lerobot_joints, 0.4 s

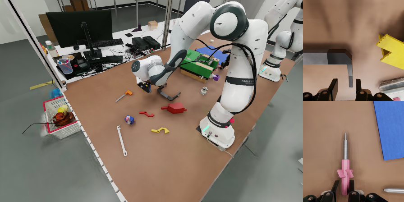R joints 51 13 -7 -150 -45 168 104, 314 -200 22, 25 -2 -97, -28 -96 -6, 19. L joints 9 20 12 -129 -51 120 -35, 482 568 74, 5 -65 -76, 100 8 0, 32. Camera -50 1170 752, 47 -48 -74, -66 -75 7
{"right_j1.pos": 51.1, "right_j2.pos": 13.2, "right_j3.pos": -7.2, "right_j4.pos": -149.6, "right_j5.pos": -44.6, "right_j6.pos": 168.5, "right_j7.pos": 104.4, "right_grip.pos": 21, "left_j1.pos": 8.6, "left_j2.pos": 19.8, "left_j3.pos": 12.0, "left_j4.pos": -128.7, "left_j5.pos": -51.5, "left_j6.pos": 119.8, "left_j7.pos": -34.6, "left_grip.pos": 36}

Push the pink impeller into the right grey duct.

{"right_j1.pos": 50.8, "right_j2.pos": 0.9, "right_j3.pos": -1.2, "right_j4.pos": -153.4, "right_j5.pos": -34.0, "right_j6.pos": 160.6, "right_j7.pos": 92.8, "right_grip.pos": 0, "left_j1.pos": 8.6, "left_j2.pos": 19.8, "left_j3.pos": 12.0, "left_j4.pos": -128.7, "left_j5.pos": -51.5, "left_j6.pos": 119.8, "left_j7.pos": -34.6, "left_grip.pos": 36}
